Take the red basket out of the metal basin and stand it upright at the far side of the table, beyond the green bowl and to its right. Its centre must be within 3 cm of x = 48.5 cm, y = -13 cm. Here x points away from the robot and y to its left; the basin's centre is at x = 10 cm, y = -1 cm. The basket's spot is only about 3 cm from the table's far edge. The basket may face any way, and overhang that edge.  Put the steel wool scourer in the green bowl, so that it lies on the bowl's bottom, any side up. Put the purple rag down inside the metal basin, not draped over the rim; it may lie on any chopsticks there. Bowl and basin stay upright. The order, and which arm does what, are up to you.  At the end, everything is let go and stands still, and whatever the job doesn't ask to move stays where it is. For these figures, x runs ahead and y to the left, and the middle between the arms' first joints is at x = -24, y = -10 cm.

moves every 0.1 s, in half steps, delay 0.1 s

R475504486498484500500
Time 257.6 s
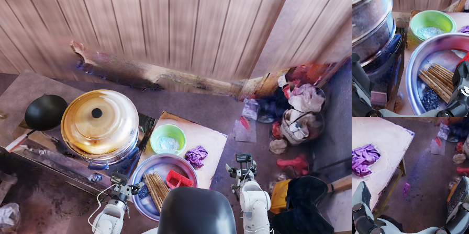C562 R584789338499558581600496504121e587782214 L459783325526527593596502472120e426758190

R449508472496466500500
R443512465494462499500
R445512465494462499500
R441512465494462499495
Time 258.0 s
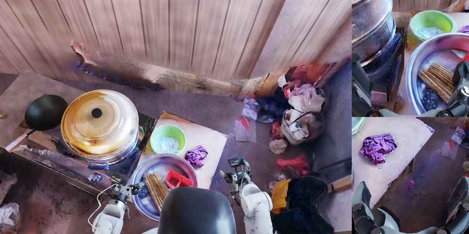C562 R574790333480561577596497527120e591780212 L459783325526527593596502472120e426758190

R443512465496462498495
R440512463496460498500
R443512465494462499500
R443512465494462499500
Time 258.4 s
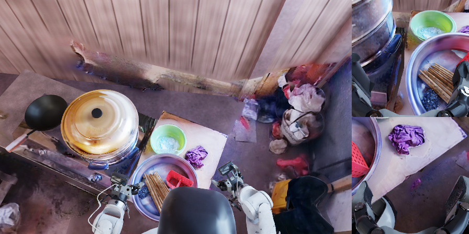C562 R561792326460563566584497554116e596778211 L459783325526527593596502472120e426758190

R441510467494462499500
R443512467494462499500
R443512467496460498500
R447512471496464498495
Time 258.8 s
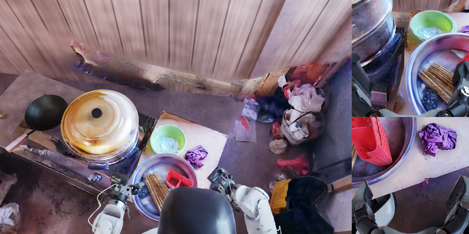C562 R548795318443566549566500576116e601777214 L459783325526527593596502472120e426758190

R456508476496472498495e531486529
R464506481496476500500e533484527
R481506490498486500500
R485504491498490498500
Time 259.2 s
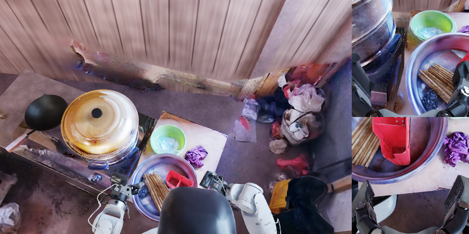C562 R540796313435567536550502587112e606774219 L459783325526527593596502472120e426758190

R481504488498488498500
R483504489498488500500e522486518
R487504493498490500500e526484518
R490504495500490498500
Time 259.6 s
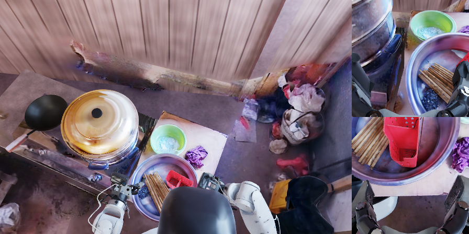C562 R536797311433568530543503590112e608773222 L459783325526527593596502472120e426758190

R487502493500492500500
R487502493498492500500
R487502493498492500500e515488515
R492502497e519486512
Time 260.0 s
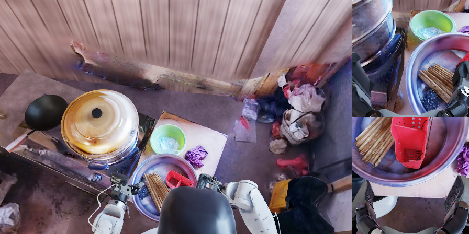C562 R534797310431568525537504593112e609772224 L459783325526527593596502472120e426758190

hold
hold
hold
hold
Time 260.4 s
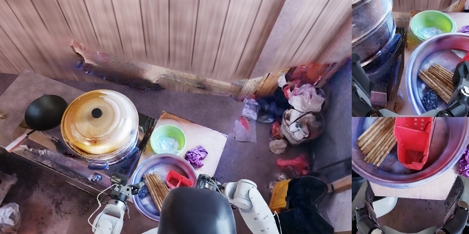C562 R533797309431568524536504593112e611771226 L459783325526527593596502472120e426758190

R481520508500500500490
R461538514500500500490
R451542510498498502494
R468524507
R474520506500500500492
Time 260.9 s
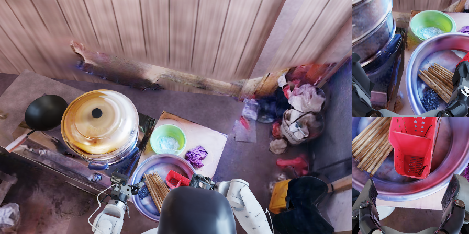C562 R527804312431568524536504593103e606774228 L459783325526527593596502472120e426758190

R475520508502500500492
R472520504500500502495
R480516506e495502510
R484514503e499498512
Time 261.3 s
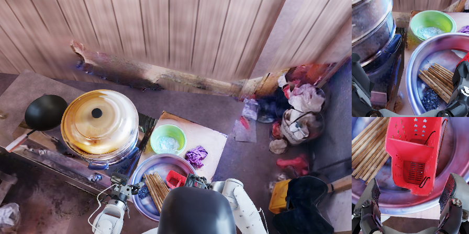C562 R522808313431568525536503593095e602776229 L459783325526527593596502472120e426758190

R490512503
R490510503
R488508503
R488508503
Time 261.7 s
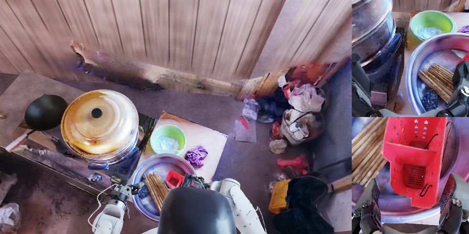C562 R520811314431568524536503593095e601776230 L459783325526527593596502472120e426758190

R488508503
R492504503500500500460
R496500500500500500460
R498500500500500500460
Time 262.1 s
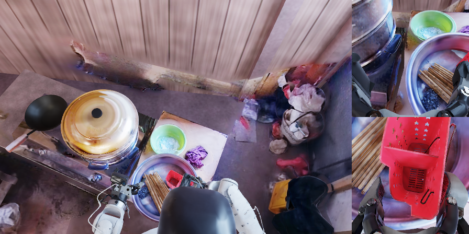C562 R518812314431568524536503593063e600777231 L459783325526527593596502472120e426758190

R500500500500500500460
R500500498500500500460
R500500498500500500460
R500500500500500500460
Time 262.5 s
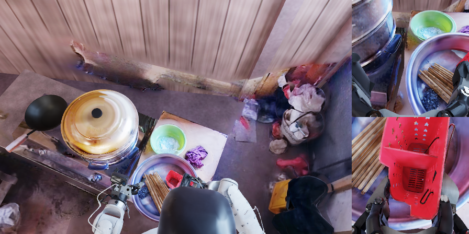C562 R518812314431568525536503593060e600777231 L459783325526527593596502472120e426758190

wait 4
R500454500500502500490
R500408500500506500490
R499382516504508502490
R502386524502510502490
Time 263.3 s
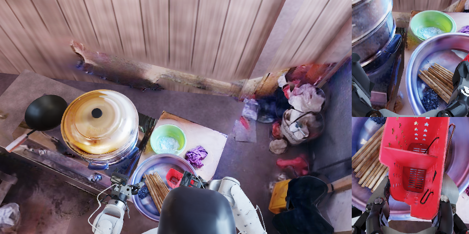C562 R519798315432569526540505592060e601776234 L459783325526527593596502472120e426758190

R502430518502506502490
R499472508e509490515
Re510492505
hold
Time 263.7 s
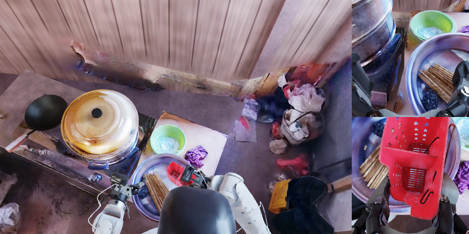C562 R519790317433568529543504590060e601775238 L459783325526527593596502472120e426758190

hold
hold
R506490528502506500490
R513480557502514500490
R516476569500516500490
